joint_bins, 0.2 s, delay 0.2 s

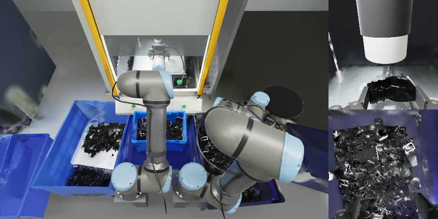R joints -119 -96 -128 -48 90 -29, 303 -470 447, -1 0 -100, 0 -100 0, 87. L joints -91 -137 -90 29 92 0, 861 7 595, 96 0 -27, 0 -100 -1, 72. Camera -197 -25 1441, 55 0 -84, 0 -100 0

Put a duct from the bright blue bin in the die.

128 128 128 128 128 128 255 128 128 128 127 128 128 95
